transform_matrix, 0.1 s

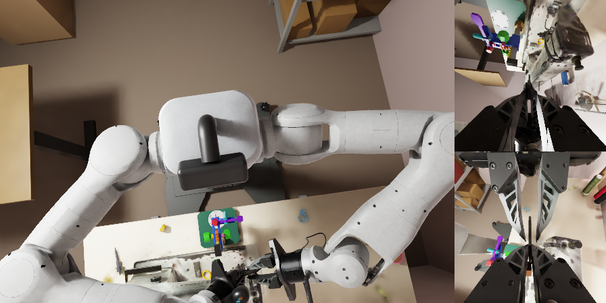R 332 34 287, -14 53 -84, 98 19 -4, 4. L 328 49 308, 13 -83 -55, 98 18 -4, 21. Camera 113 18 1047, -16 2 -99, 14 99 0
right matrix: -0.134 0.981 -0.138 0.332 0.827 0.187 0.530 0.034 0.546 -0.043 -0.837 0.287; gripper: 0.004
left matrix: -0.137 0.982 0.131 0.328 0.533 0.184 -0.826 0.049 -0.835 -0.043 -0.549 0.308; gripper: 0.021

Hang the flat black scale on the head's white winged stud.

right matrix: -0.133 0.981 -0.138 0.332 0.827 0.187 0.530 0.033 0.545 -0.044 -0.837 0.287; gripper: 0.000
left matrix: -0.136 0.982 0.135 0.327 0.530 0.187 -0.827 0.059 -0.837 -0.041 -0.546 0.316; gripper: 0.022
